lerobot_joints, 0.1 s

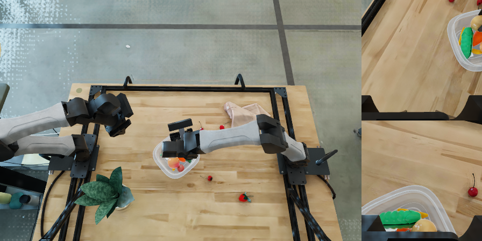R joints 0 131 108 -56 34 72, 34 18 67, 55 18 -81, 31 -95 -1, 42. L joints 30 53 43 -50 0 0, 90 280 140, 23 -45 -86, -89 -45 0, 45. Camera -279 6 1035, 42 2 -91, 3 -100 -1
{"right_j1.pos": -0.4, "right_j2.pos": 131.1, "right_j3.pos": 107.6, "right_j4.pos": -55.7, "right_j5.pos": 33.9, "right_j6.pos": 72.1, "right_grip.pos": 56, "left_j1.pos": 29.9, "left_j2.pos": 53.5, "left_j3.pos": 43.4, "left_j4.pos": -49.8, "left_j5.pos": -0.1, "left_j6.pos": -0.1, "left_grip.pos": 61}

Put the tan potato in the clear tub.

{"right_j1.pos": -0.4, "right_j2.pos": 130.9, "right_j3.pos": 107.6, "right_j4.pos": -55.9, "right_j5.pos": 33.6, "right_j6.pos": 72.1, "right_grip.pos": 54, "left_j1.pos": 29.9, "left_j2.pos": 53.5, "left_j3.pos": 43.4, "left_j4.pos": -49.8, "left_j5.pos": -0.1, "left_j6.pos": -0.1, "left_grip.pos": 60}
